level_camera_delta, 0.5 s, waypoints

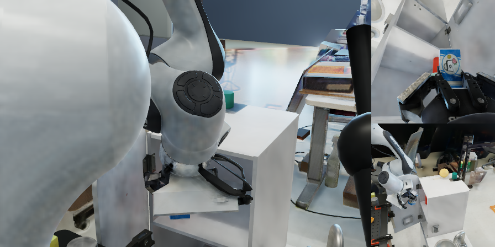R -15 429 743, -9 81 58, -99 -1 -14, 36. Camera 341, 0 35 94, 100 0 0

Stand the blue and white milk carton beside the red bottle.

R537550579534505502464
